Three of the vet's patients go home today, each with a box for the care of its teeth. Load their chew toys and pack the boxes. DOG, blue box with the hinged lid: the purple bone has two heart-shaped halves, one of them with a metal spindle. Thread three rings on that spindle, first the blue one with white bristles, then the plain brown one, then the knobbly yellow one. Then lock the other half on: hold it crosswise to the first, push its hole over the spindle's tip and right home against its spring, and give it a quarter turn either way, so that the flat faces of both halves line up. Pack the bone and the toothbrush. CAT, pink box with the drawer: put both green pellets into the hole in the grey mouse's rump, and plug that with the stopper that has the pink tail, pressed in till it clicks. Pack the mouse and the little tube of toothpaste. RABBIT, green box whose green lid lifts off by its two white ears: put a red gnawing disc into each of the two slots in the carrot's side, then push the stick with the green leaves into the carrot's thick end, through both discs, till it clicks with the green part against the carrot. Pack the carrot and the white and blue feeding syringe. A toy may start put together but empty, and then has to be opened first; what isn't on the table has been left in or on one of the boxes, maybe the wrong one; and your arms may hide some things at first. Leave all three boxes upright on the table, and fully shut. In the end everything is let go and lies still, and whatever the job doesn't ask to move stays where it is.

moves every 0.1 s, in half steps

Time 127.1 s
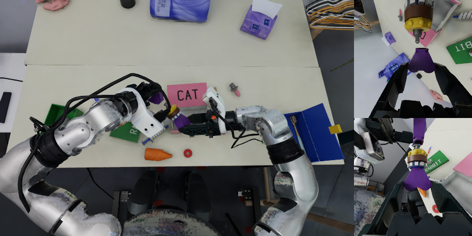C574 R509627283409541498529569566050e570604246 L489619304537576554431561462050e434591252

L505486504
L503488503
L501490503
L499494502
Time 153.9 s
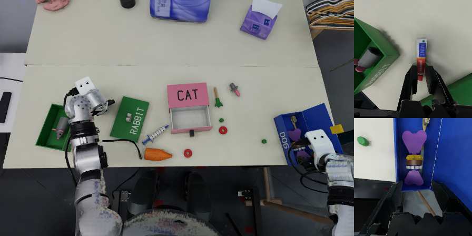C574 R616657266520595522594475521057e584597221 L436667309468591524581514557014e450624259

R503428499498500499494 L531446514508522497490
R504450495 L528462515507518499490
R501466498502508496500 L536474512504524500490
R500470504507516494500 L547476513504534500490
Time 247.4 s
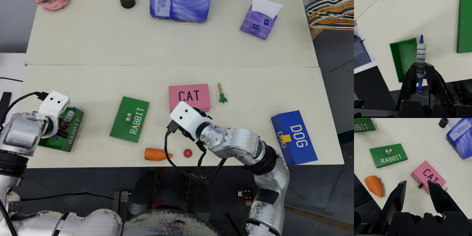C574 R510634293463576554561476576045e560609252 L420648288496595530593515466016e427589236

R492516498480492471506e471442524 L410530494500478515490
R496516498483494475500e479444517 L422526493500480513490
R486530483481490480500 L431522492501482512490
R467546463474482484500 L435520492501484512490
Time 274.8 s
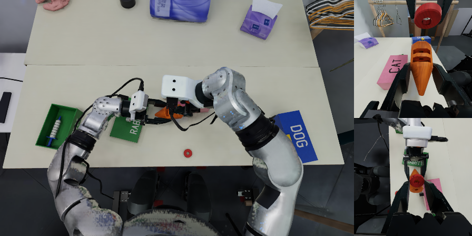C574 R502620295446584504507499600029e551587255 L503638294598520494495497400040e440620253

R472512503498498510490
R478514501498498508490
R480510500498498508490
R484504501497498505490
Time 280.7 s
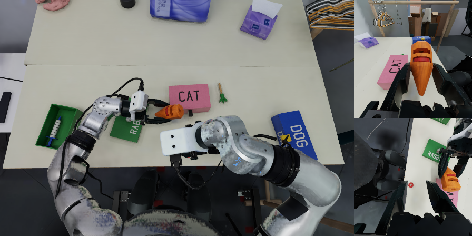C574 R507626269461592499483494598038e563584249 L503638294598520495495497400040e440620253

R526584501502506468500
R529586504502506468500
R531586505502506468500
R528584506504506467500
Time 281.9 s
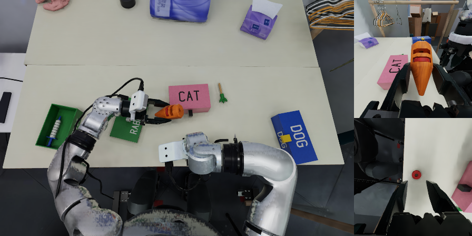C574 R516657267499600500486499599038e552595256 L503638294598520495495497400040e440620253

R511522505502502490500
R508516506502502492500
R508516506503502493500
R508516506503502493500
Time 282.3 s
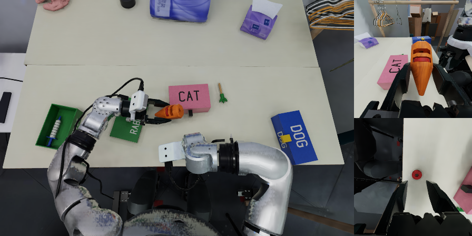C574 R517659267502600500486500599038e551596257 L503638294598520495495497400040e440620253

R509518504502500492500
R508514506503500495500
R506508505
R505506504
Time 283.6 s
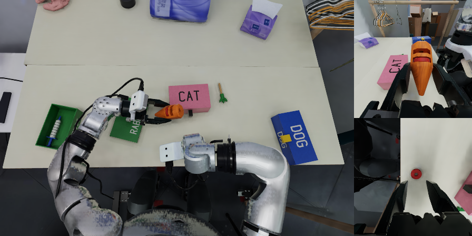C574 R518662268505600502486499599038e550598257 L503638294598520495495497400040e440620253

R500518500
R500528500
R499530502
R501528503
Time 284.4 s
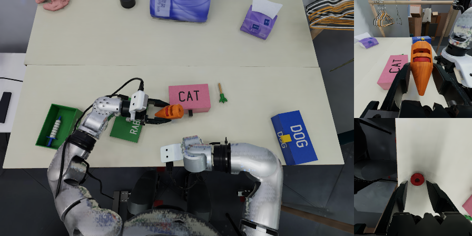C574 R518670268505600501487499599038e550603257 L503638294598520495495497400040e440620253

R499514502
R497512501
R499510502
R500506500
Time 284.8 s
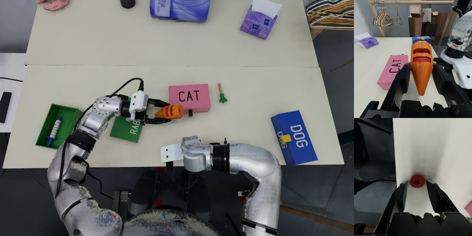C574 R518671268505600501487500599038e550604257 L503638294598520495495497400040e440620253

R498506499
R498506499
R498506499
R498506499
R498506499
R498506499
R498506499500500500462
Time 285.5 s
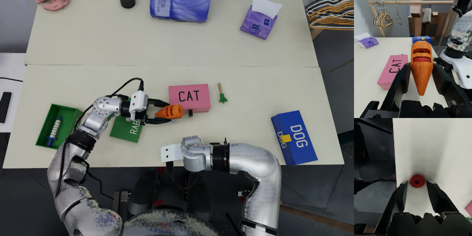C574 R518671268506600501487500599033e550604257 L503638294598520495495497400040e440620253

R498506499500500500462
R498506504503500499472
R498506504502498501472
R498506504502498501472
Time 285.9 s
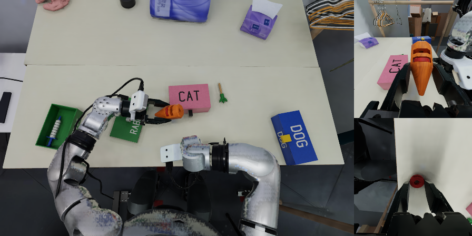C574 R518671268506600500488501599029e549604257 L503638294598520495495497400040e440620253

R498506504
R498506504
R498506504
R498506504
R498506504
R498506504
R498506504
R498506504
R498506504
R498506504
R498506504
R498506504
R498506504
R498496504
R498484504
R499464502
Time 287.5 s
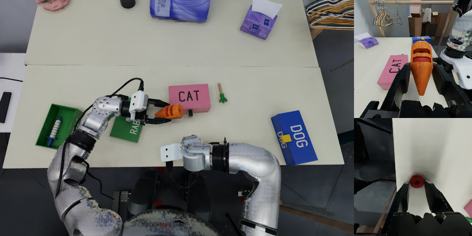C574 R518670269506600502487499599029e550603257 L503638294598520495495497400040e440620253

R499446497
R489426495498500508490
R483416494498500514490
R472398494497498525490
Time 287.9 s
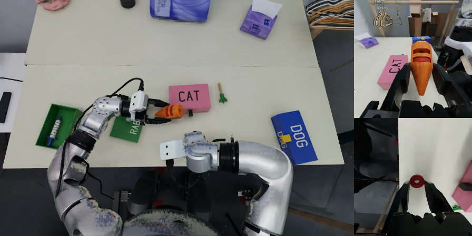C574 R517657270502600503487498599029e552595256 L503638294598520495495497400040e440620253

R463386494496496533490
R457378493494494537490
R453376492494492537490
R453374492496494538490
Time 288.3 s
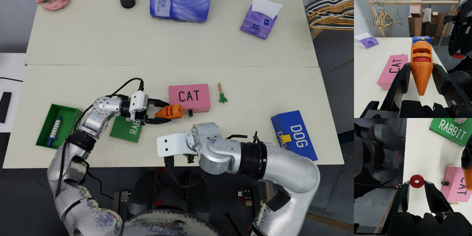C574 R512640270485599501486497599029e556585253 L503638294598520495495497400040e440620253

R456372495495494540490
R458380500495496540490
R459386508495498540490
R466430535495506535490
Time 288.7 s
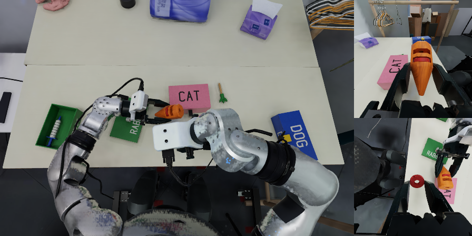C574 R505618271462592498487496599029e558579250 L503638294598520495495497400040e440620253

R472468560491512533490
R482490558493512525490
R488502565495514520490
R489510567496514518490
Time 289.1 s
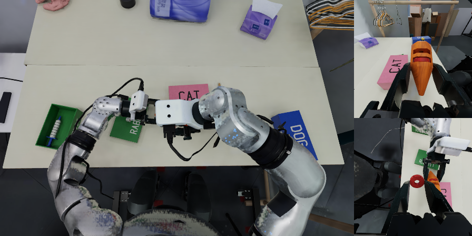C574 R501618281449586497494500600029e556583252 L503638294598520495495497400040e440620253

R491516568493516519490
R496508556495512515490
R498508543497510512490
R497510536498508508490
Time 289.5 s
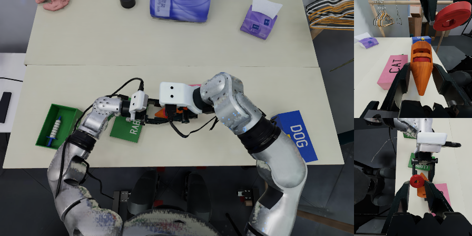C574 R500621290442581498502504600029e552587255 L503638294598520495495497400040e440620253

R497510530498506508490
R497508525499504506490
R498504519499504506490
R497504516499504506490
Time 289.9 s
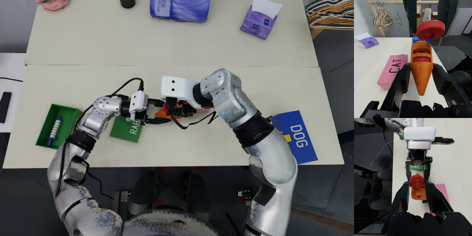C574 R499623294439579499505506600029e550590256 L503638294598520495495497400040e440620253

R498500510
R497502505
R499506502
R497508501
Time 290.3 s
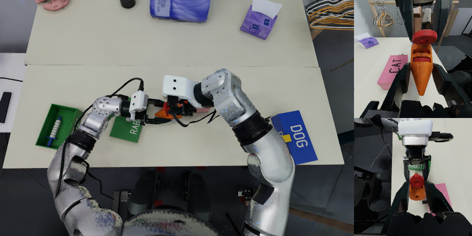C574 R500625295438578499506507600029e550591256 L503638294598520495495497400040e440620253

R497502501
R497498501
R496496500
R496496500
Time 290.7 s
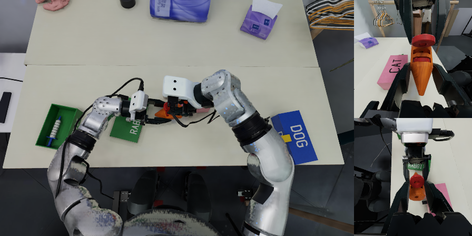C574 R500626295438578499506506600029e550591257 L503638294598520495495497400040e440620253

R496494498
R498494499
R498494499
R500494500
R500496500
R498496499
R498496499
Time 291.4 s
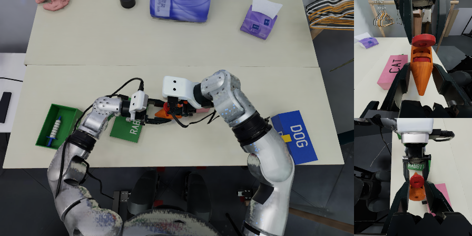C574 R499626295438578499506506600029e550591257 L503638294598520495495497400040e440620253

R498496499
hold
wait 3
R500504500501500503490
R502510501499500506490
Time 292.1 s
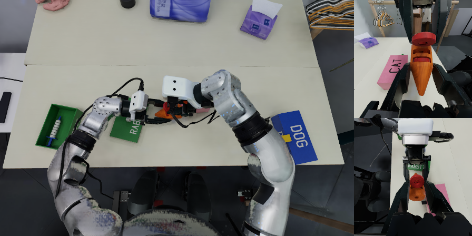C574 R499626295437578499506505600029e550591256 L503638294598520495495497400040e440620253

R503514499499500506490
R501518498
R496516498499500506490
R494516499498500508490
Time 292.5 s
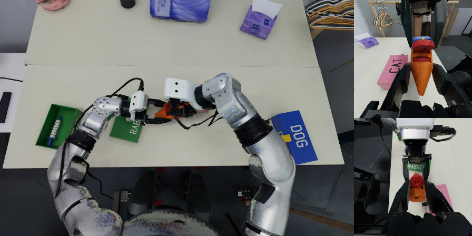C574 R499628295435576500506505600029e552594256 L503638294598520495495497400040e440620253

R498512499499500517490
R503506499499500526490
R503502497499498530490
R502500496502498529490
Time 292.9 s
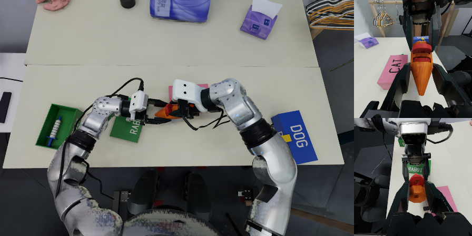C574 R500629295425566500506507600029e556598255 L503638294598520495495497400040e440620253

R499496497502498519490
R496498498502500510490
hold
hold
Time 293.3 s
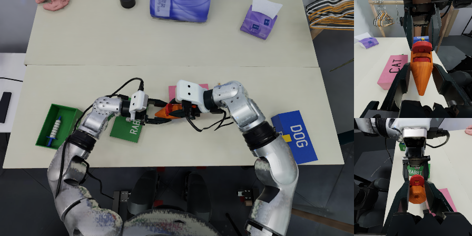C574 R500629295422562501505506600029e557600254 L503638294598520495495497400040e440620253

hold
hold
hold
hold
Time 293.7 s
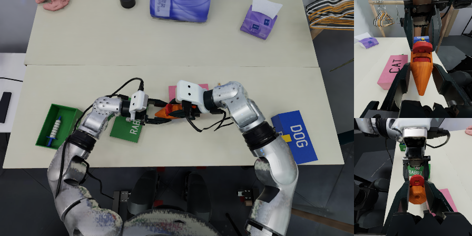C574 R500629295421561500505506600029e558601254 L503638294598520495495497400040e440620253

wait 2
R500500500498500499514
R500500500498500499510
R500500500500500500507
hold
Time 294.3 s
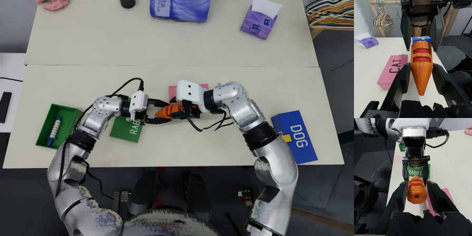C574 R500629295421561500506506600038e558600254 L503638294598520495495497400040e440620253

R501494498
R504488500
R506476501
R508466502
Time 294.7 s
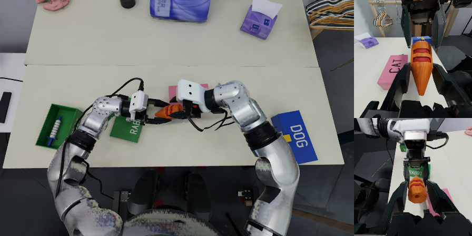C574 R501627295421561500505506600038e558599254 L503638294598520495495497400040e440620253

R518464504501508498500
R528468506501518498500
R541474508501530498500
R543476507500536500500
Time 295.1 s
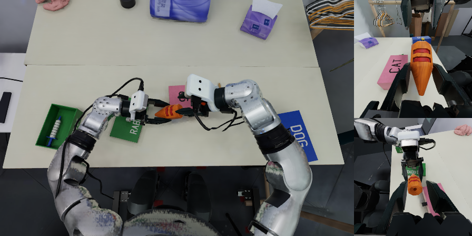C574 R507622297422562511518506598038e563596252 L503638294598520495495497400040e440620253

R548480507500540500500
R549484507500542500500
R551496513500542500500
R556508517500542500500
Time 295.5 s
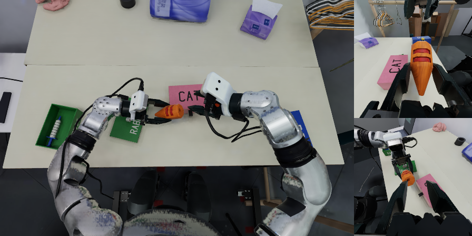C574 R516620299428563530543505590038e570596246 L503638294598520495495497400040e440620253

R560526523501542498500
R563536527501542498500
R541526521503528499500
R545524523503530499500
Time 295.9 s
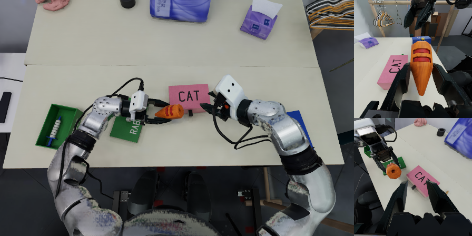C574 R525626303438564545562504579038e574600243 L503638294598520495495497400040e440620253

R554530527503534499500
R545526521502528501500
R547526522503528499504
R555530528504534500500
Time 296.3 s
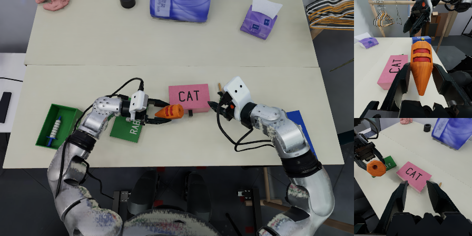C574 R534632306447564556575504566040e575603240 L503638294598520495495497400040e440620253

R545524521503528499500
R542530524504530500500
R547542526505534498500
R538540522503528499500
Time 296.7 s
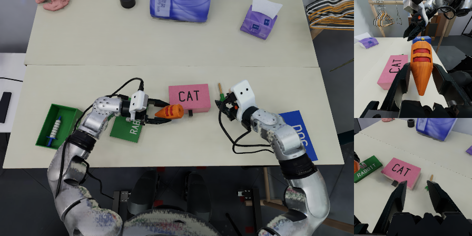C574 R541640310459564565586503551041e576608238 L503638294598520495495497400040e440620253

R529540522503528499500
R531552523503532499500
R529552518503530499500
R529544518505526498500
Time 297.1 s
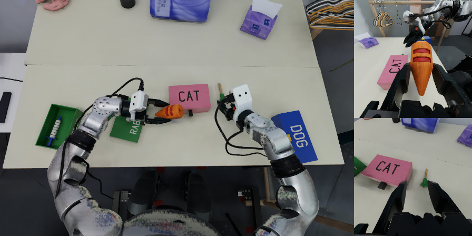C574 R545649313471564571593502536041e575613238 L503638294598520495495497400040e440620253

R525538518505524498500
R523536517503522497500
R523526513503516497500
R522522510503514497500
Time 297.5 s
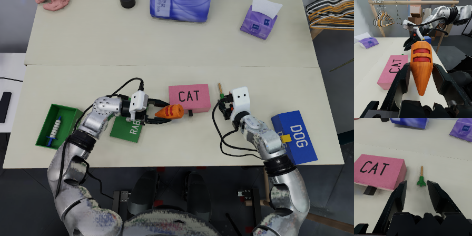C574 R548655315479564574597502525041e573617238 L503638294598520495495497400040e440620253

R518520508502512496500
R514518509502510496500
R515516507502508496500
R513514506502508496500
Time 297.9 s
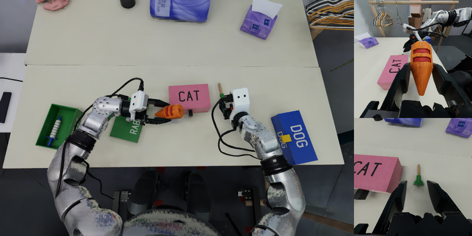C574 R550658316483563576598502520041e572619239 L503638294598520495495497400040e440620253

R511514505502508496500
R510516502502508496500
R510512502502506496500
R508506502
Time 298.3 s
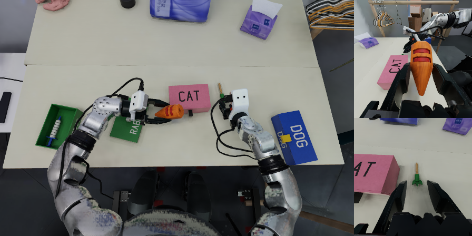C574 R551660317487563576599502516041e571621239 L503638294598520495495497400040e440620253

R506502501
hold
hold
hold
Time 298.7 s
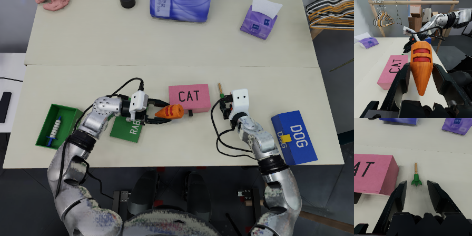C574 R551660317487563576599501516041e571621239 L503638294598520495495497400040e440620253

hold
hold
hold
R499508502
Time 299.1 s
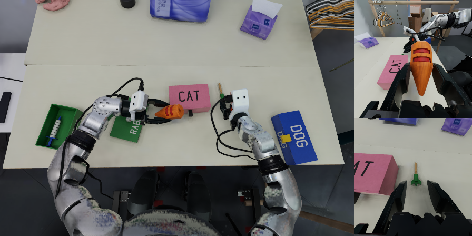C574 R551660317488563577599500516041e571621239 L503638294598520495495497400040e440620253

R500518504
R501530507
R499536506
R500534504
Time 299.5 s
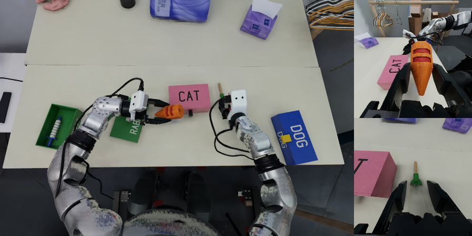C574 R551664318488562577599501515041e569623239 L503638294598520495495497400040e440620253

R501528503
R501524503
R499522502
R499522502
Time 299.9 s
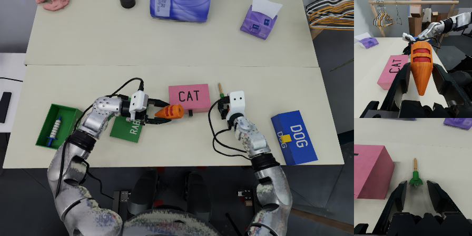C574 R552668319488562577599501515041e567624240 L503638294598520495495497400040e440620253

R499518502
R497518501
R497514501
R497510501
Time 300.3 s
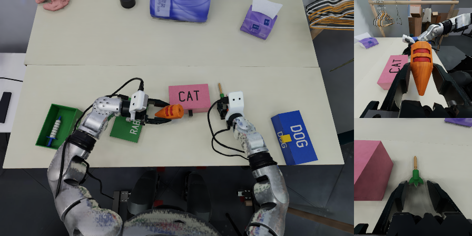C574 R552670320488562577599501514041e566625241 L503638294598520495495497400040e440620253

R498506499
R496504498498498499493
R496502500498498499493
R496502500
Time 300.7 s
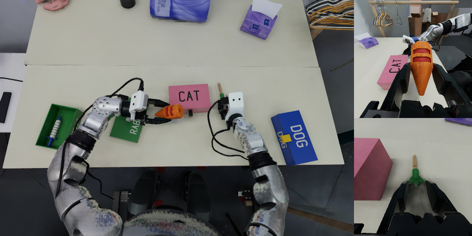C574 R552670320488563577599500515035e566625241 L503638294598520495495497400040e440620253

hold
hold
hold
R498500499500500500465
